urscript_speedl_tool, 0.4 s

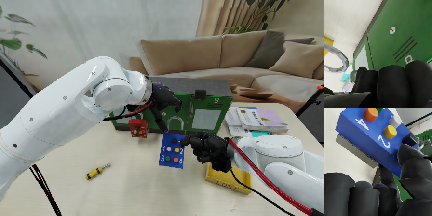R 57 397 246, -94 -12 32, 2 -95 -32, 21, tips -3 -137 189, -3 -165 188, -20 -127 109, -5 -129 101, 11 -124 92. L -1 363 327, 18 96 -21, 41 12 90, 93, tips -62 75 188, -55 183 194, -34 122 110, -15 126 105, -3 128 97. Camera 613, -1 70 71, 100 1 0

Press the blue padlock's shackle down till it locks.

speedl(in_tool([0.000, 0.000, 0.000, 0.00, 0.00, 0.00]), a=5) # right
rq_move(255) # right
set_thumb([0.000, 0.000, 0.000]) # right
set_index([0.000, 0.000, 0.000]) # right
set_middle([0.000, 0.000, 0.000]) # right
set_ring([0.000, 0.000, 0.000]) # right
set_little([0.000, 0.000, 0.000]) # right
speedl(in_tool([-0.016, -0.043, 0.019, 0.00, 0.00, 0.00]), a=5) # left
rq_move(0) # left
set_thumb([0.000, 0.000, 0.000]) # left
set_index([0.000, 0.000, 0.000]) # left
set_middle([0.000, 0.000, 0.000]) # left
set_ring([0.000, 0.000, 0.000]) # left
set_little([0.000, 0.000, 0.000]) # left
